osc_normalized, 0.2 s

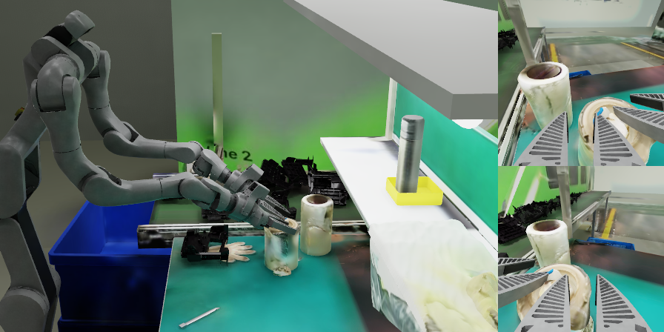R 658 7 144, 80 30 -52, 35 -94 -1, 48. L 655 106 140, 81 -24 -53, -28 -96 0, 47. Camera 440 -1764 1007, 5 94 -34, 100 -5 0

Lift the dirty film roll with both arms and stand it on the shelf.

[0.009, -0.017, -0.015, 0.000, 0.000, 0.000, 0.20, 0.004, 0.009, -0.015, 0.000, 0.000, 0.000, 0.22]
